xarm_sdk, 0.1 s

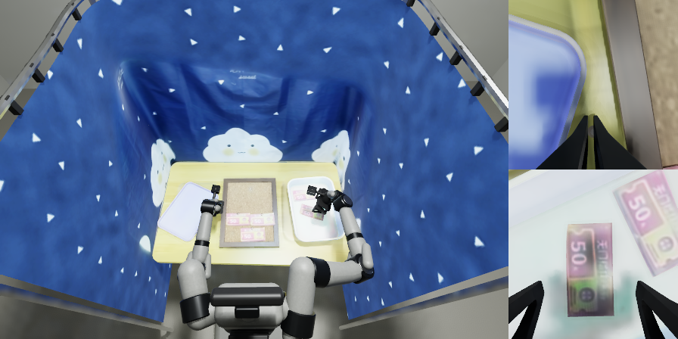R 503 -337 92, 14 40 -91, 94 -35 -1, 76. L 546 181 16, 46 -7 -89, -17 -99 -1, 5. Camera -112 -25 1343, 56 0 -83, -2 -100 -1
right.set_servo_cartesian([503.1, -337.1, 92.3, -179.5, -25.0, 69.4])
right.set_gripper_position(717)
left.set_servo_cartesian([546.4, 181.0, 15.7, -179.1, -27.7, -10.2])
left.set_gripper_position(43)

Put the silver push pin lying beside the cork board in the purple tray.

right.set_servo_cartesian([503.2, -337.3, 92.1, -179.6, -24.9, 69.4])
right.set_gripper_position(721)
left.set_servo_cartesian([528.9, 181.2, 12.7, -179.1, -27.2, -11.7])
left.set_gripper_position(35)
